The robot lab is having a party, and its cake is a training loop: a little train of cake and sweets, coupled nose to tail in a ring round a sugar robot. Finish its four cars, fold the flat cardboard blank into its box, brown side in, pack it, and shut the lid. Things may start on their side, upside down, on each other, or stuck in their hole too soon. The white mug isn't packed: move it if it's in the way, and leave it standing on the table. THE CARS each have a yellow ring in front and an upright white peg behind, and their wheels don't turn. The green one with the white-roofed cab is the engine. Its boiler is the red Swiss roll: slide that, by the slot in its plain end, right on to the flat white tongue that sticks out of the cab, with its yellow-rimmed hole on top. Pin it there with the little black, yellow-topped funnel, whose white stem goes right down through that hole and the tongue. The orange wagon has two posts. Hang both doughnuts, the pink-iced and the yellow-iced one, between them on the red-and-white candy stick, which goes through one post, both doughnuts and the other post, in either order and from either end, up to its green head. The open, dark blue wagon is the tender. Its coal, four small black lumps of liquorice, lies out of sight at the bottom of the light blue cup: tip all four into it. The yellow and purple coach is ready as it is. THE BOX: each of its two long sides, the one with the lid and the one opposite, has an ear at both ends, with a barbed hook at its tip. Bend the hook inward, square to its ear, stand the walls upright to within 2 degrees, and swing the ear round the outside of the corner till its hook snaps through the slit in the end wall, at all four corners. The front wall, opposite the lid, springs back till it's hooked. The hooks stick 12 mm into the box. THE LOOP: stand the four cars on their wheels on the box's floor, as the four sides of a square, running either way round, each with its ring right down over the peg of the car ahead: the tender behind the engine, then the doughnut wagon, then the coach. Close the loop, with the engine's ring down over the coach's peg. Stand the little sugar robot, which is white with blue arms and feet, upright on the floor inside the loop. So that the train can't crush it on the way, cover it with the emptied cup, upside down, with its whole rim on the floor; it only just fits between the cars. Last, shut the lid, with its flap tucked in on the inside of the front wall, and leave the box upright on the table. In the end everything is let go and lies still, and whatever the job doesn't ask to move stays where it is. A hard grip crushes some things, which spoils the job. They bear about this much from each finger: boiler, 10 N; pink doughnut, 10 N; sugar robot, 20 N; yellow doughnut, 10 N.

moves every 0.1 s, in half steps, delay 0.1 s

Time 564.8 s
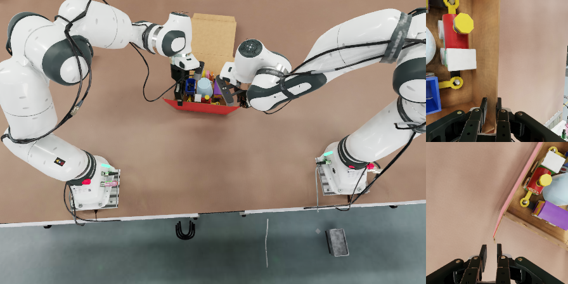C572 R526758373501600500460500592019e610619333 L460768377493582442490442419018e400636350

R497504500500474500500
R497502500500484500500
R497502500500494500500
hold
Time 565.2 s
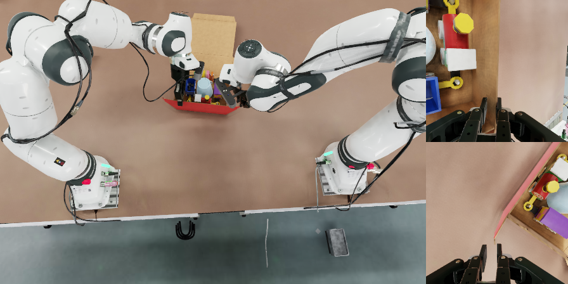C572 R525759373501600500450500587019e609619333 L460768377493582442490442419018e400636350

hold
hold
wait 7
R504514505
R507526509
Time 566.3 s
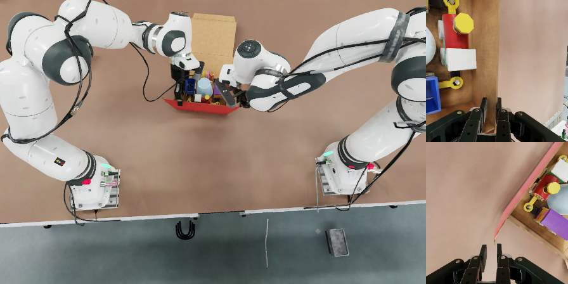C572 R525759373501600500449501586019e609619334 L460768377493582442490442419018e400636350

R509536511
R505538509
R502536506
R501532504500506503500
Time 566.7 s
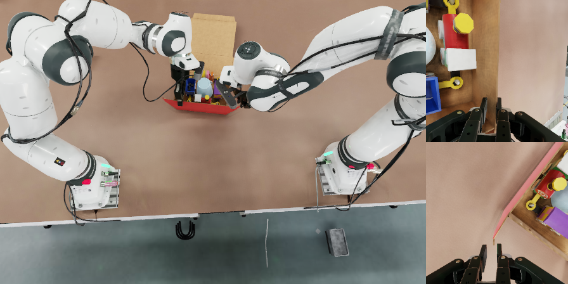C572 R526762374502600499448501585019e608620336 L460768377493582442490442419018e400636350

R500520503501506504500
R498518504502506503500
R498516504502506503500
R500520503502506503500
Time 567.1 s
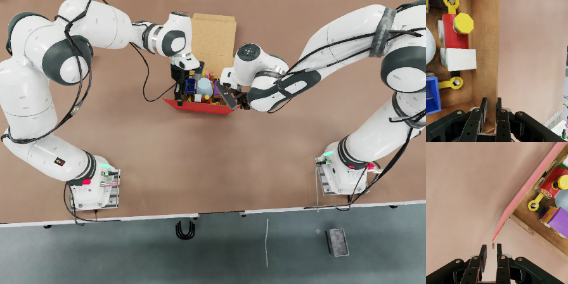C572 R526766374502600498448502585019e606622339 L460768377493582442490442419018e400636350

R498518501502506503500
R498514501502506503500
R500508500502506503500
R498504501502506503500
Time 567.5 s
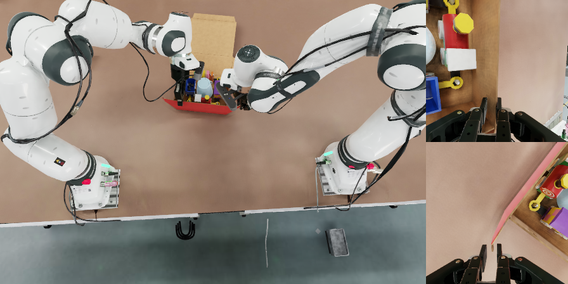C572 R526768374501600498448502585019e605622341 L460768377493582442490442419018e400636350

R500502503504506502500
R500502503504506502500
hold
R502502496
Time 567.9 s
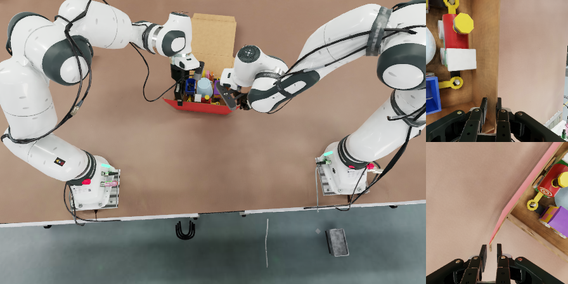C572 R526769375501600499449501586019e605622341 L460768377493582442490442419018e400636350

R502502493
R504502495
R503500498
hold
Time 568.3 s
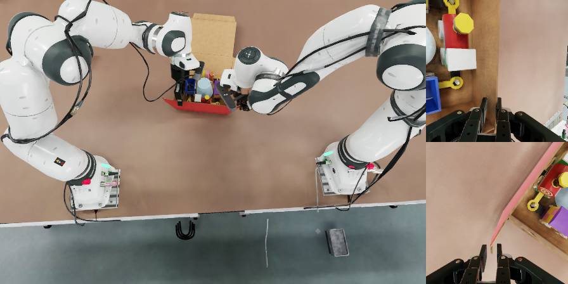C572 R526769374500600500450501587019e605622341 L460768377493582442490442419018e400636350

R501496502
R501496502
R501496502
R501498502500500500480
R500500500500500500480
R500500500500500500481
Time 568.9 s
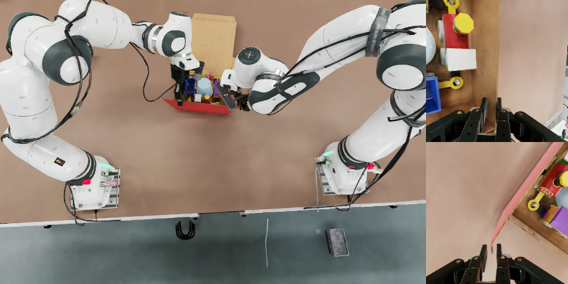C572 R526769374501600500450501587011e605622341 L460768377493582442490442419018e400636350

hold
R500500503500490500500
R499500506500480500500
R498500507500472500496
R497500510498466501496
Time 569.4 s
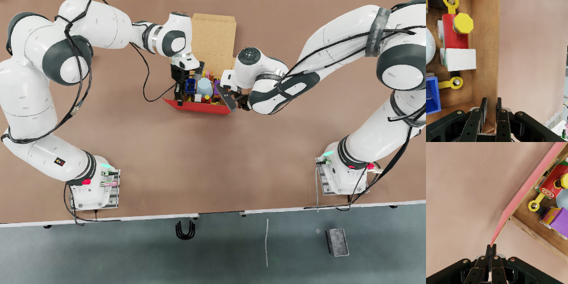C572 R526769375501600500447500585003e605622341 L460768377493582443490442419018e400636350

R496500511498466501496
R495500514498464501496
R491500515498460501496
R489500516498454501496 L496502501
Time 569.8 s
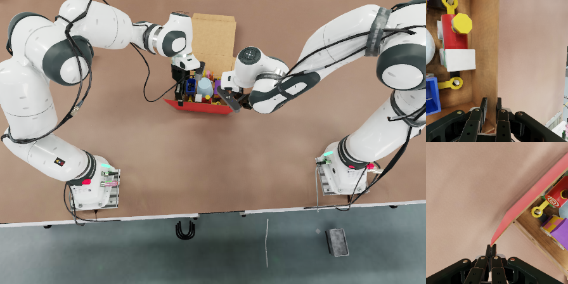C572 R527769376501600501434500575003e605623341 L461768376493582443489442419018e400636350

R487500515497450500496 L496502501
R485500517497450500496 L494502502
R483500518497448500496 L493502501
R483500518497448500496 L493502501
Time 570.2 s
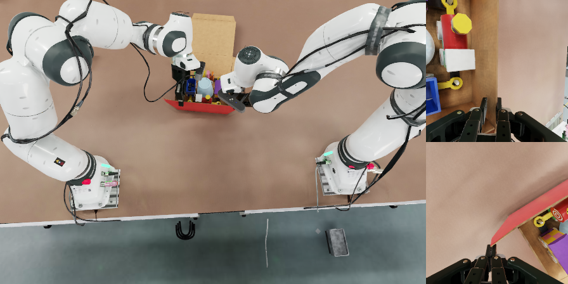C572 R526769377500600501418500558003e605623342 L461768376493582443489442419018e400636350

R482500519497448500496 L493502501
R482500519496448498496 L493502501
R481502518494448499496 L493502501
R481502518494450499496 L493502501
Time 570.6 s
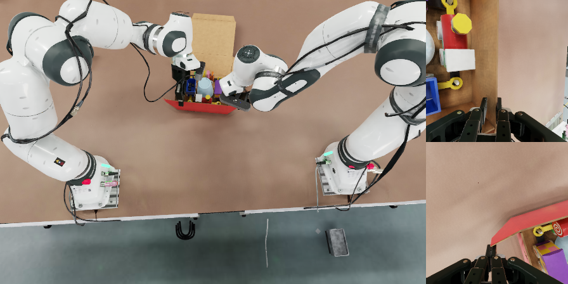C572 R525769378500600502406499535003e605623344 L461768376493582443489442419018e400636350

R481502515496450498496 L493502501
R480502513496450498496 L493502501
R481502512496448498496 L493502501
R480502510494448499496 L493502501
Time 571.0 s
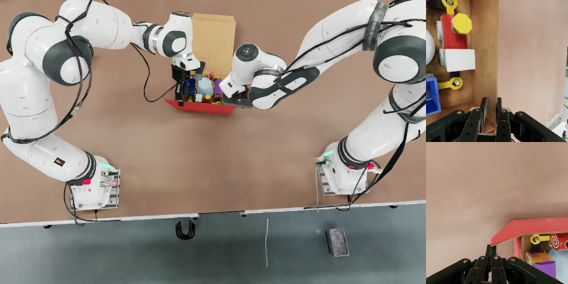C572 R524769380500600502401499515003e605624346 L461768376493582443489442419018e400636350

R479502512494448499496 L493502501
R479502512494448499496 L493502501
R479502512496448498496 L493502501
R477502510495448496496 L493502501
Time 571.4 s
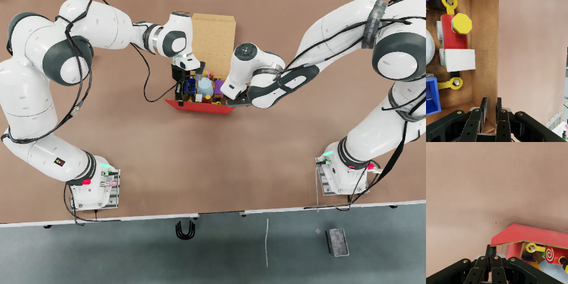C572 R523769381499600502401500486003e605625348 L461768376493582443490442419018e400636350

R479502509495450496496 L493502501
R479502509493450498496 L493502501
R478502507494450499496 L493502501
R479502506494452499496 L493502501
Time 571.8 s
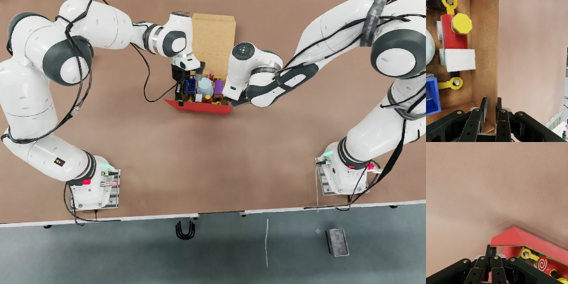C572 R521769382500600503407501462003e605626350 L461768376493582443490442419018e400636350

R479502506494456499496 L493502501
R481502505494462499496 L493502501
R481502505493464498496 L493502501
R481502505493466498496 L493502501
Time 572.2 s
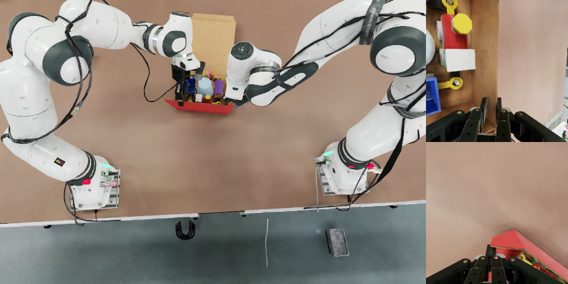C572 R520769382500600503417501444003e605626352 L461768376493582443490442419018e400636350

R481502505493466498496 L493502501
R482502503494468499496 L493502501
R484502502494476499496 L493502501
R486502501494484499496 L493502501
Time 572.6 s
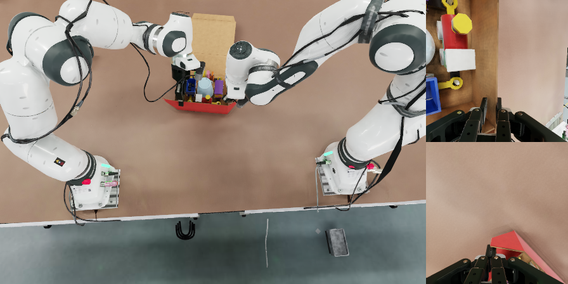C572 R519769382500600503426502433003e605627353 L461768376493582443490442419018e400636350

R487502503494490499496 L493502501
R488502501494494499496 L493502501
R488502501494494499496 L493502501
R488502501494496499496 L493502501
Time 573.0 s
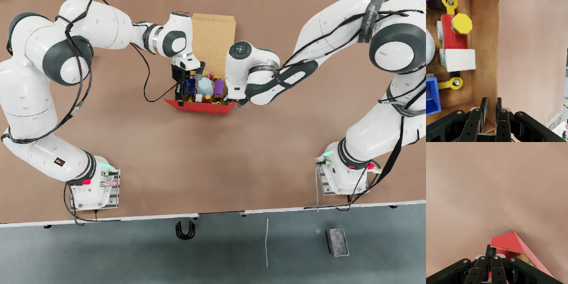C572 R519769383500600502429502430003e605627354 L461768376494582443490442419018e400636350

R488500501 L493502501
R490500497 L494502499
R494500495 L494502499
R497500492 L494502499
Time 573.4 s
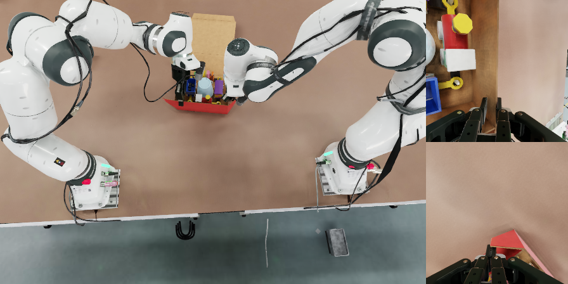C572 R518769384500600500430501429003e605628356 L461768377494582443490442419018e400636350

R498500491 L494502499
R498500491 L494502499
R498500491 L494502499
R498500491 L494502499
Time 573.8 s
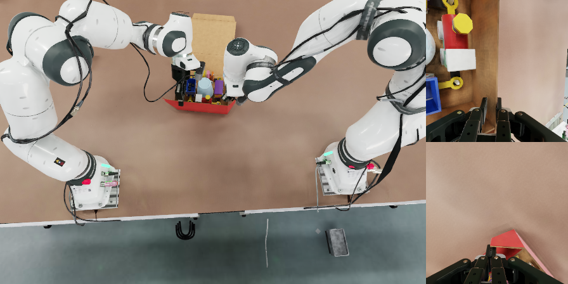C572 R518769384500600500430500429003e605629356 L461768376494582443490442419018e400636350

R498500494 L494502499
R499500496 L496502501
L496502501
L496502501
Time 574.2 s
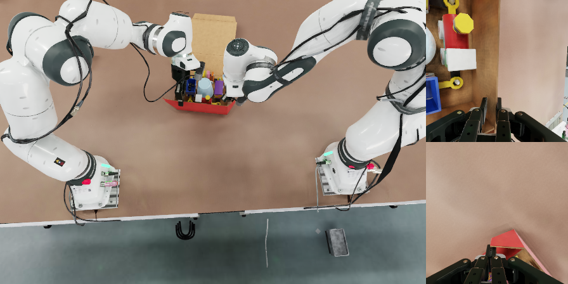C572 R517769383500600500430500428003e605629356 L461768376493582443490442419018e400636350

L496502501
L496502501
L496502501
L496502501
L496502501
L496502501
R500500497500502500514 L496502501
R500500497500502500508 L496502501
R500500497500502500508 L496502501
R502500503 L496502501
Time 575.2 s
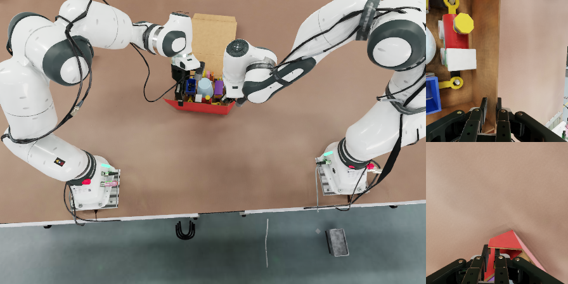C572 R517769382500600500430500428012e605629356 L461768376493582443490442419018e400636350

R506498511 L496502501
R504498512 L496502501
R504498512 L496502501
R504498512 L496502501
R506498511 L496502501
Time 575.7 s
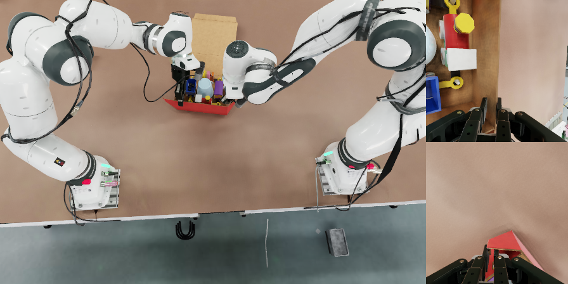C572 R517770381500600500430500429011e605629356 L461768376493582443490442419018e400636350

R503498508 L496502501
R502496506 L496502501
R502496503 L496502501
R502496503 L496502501
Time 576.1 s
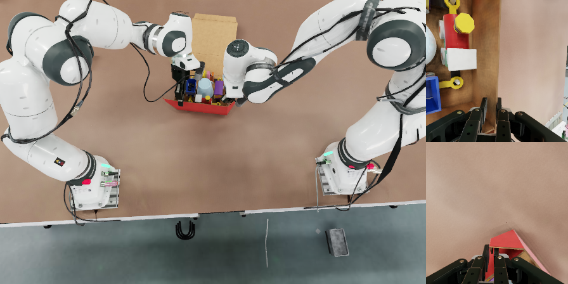C572 R517770382500600500429500429011e605629356 L461768376493582443490442419018e400636350

R502488503 L496502501
R501478502 L496502501
R501468502 L496502501
R501458502 L496502501
R503438500 L496502501
R504426502 L496502501
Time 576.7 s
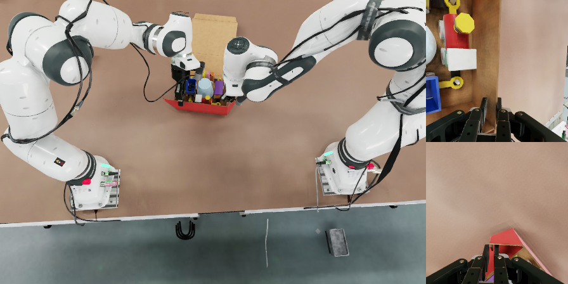C572 R517767383499600499429499430011e606628355 L461768376493582443490442419018e400636350

R506438501503496498500e526474465 L496502501
R510456500503496498500e520482474 L496502501
R515468496502506496500 L496502501
R517472492502516496500 L496502501
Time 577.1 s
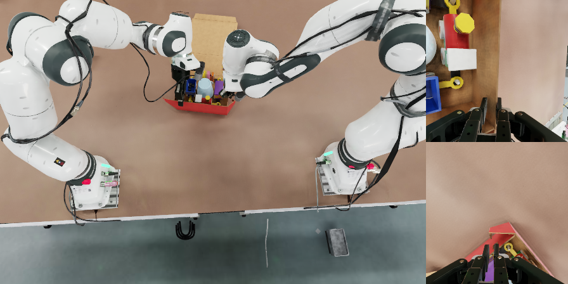C572 R515759383498600499429498430011e608625351 L461768376493582443490442419018e400636350

R519474488502526496500 L496502501
R520472487504534495500 L496502501
R527476482504540495500 L496502501
R531480478504546492500 L496502501
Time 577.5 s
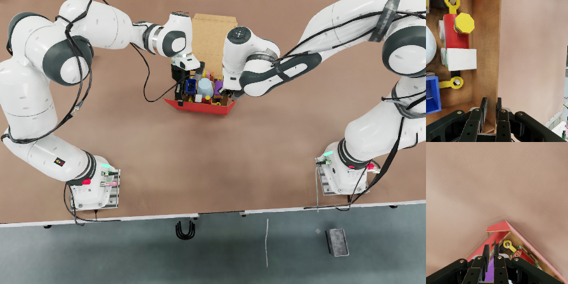C572 R515756382497600498421497439011e609624349 L461768376493582443490442419018e400636350

R539486475504550492500 L496502501
R542488473505554494500 L496502501
R541492471505554494500 L496502501
R539494472505554494500 L496502501
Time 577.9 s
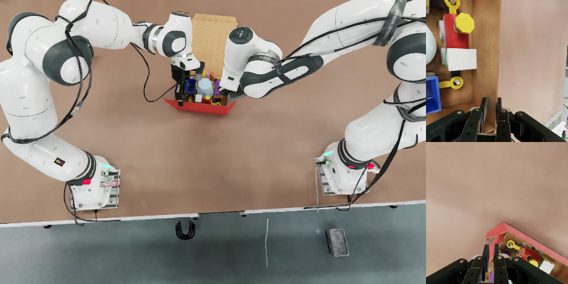C572 R517755379498600497408497462011e610622345 L461768376493582443490442419018e400636350

R529500475506552495500 L496502501
R521504478506552495500 L496502501
R507508487506548498500 L496502501
R496512495506544498500 L496502501
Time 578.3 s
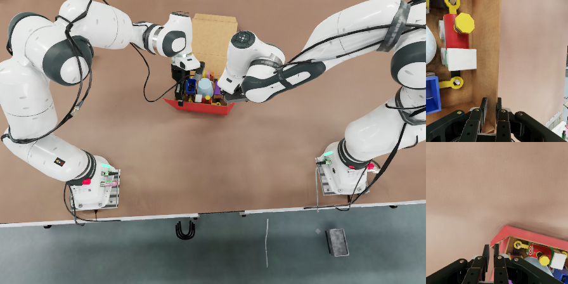C572 R519755376500600498401499487011e610621341 L461768376493582443490442419018e400636350

R490514503506532498500 L496502501
R488516507506522498500 L496502501
R483518511506514498500 L496502501
R479520512504510499500 L496502501
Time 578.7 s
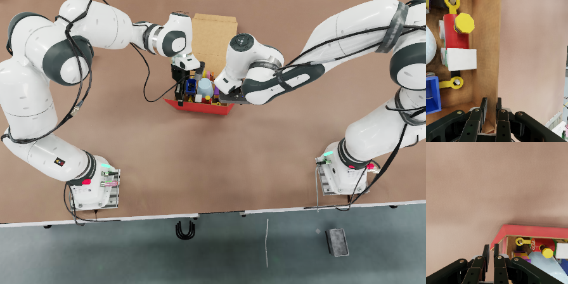C572 R519755375500600499400500505011e609621340 L461768376493582443490442419018e400636350

R476524511502510499500 L496502501
R475526510502508499500 L496502501
R479524509502506499500 L496502501
R482520506 L496502501
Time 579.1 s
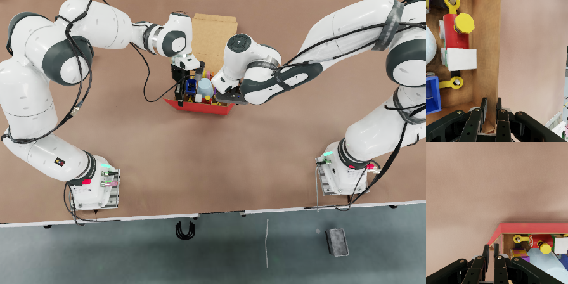C572 R516756376500600499401500511011e608622343 L461768376493582443490442419018e400636350

R488516504 L496502501
R491514505 L496502501
R494512505 L496502501
R494512505 L496502501
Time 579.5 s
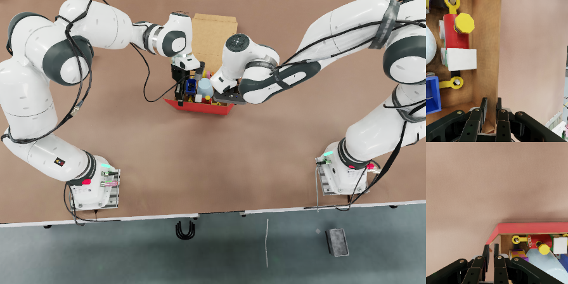C572 R515757376500600499401500512011e608623345 L461768376493582443490442419018e400636350

R494512505 L496502501
R495510504 L496502501
R497506502 L496502501
L496502501
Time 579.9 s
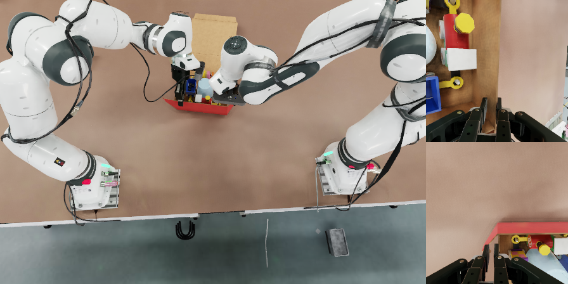C572 R515759377501600500401501512011e607623346 L461768376493582443490442419018e400636350

L496502501
L496502501
L496502501
L496502501
L496502501
R503498500 L496502501
R503498500 L496502501
R503498500 L496502501
R503498500 L496502501
R502500499500500500540 L496502501
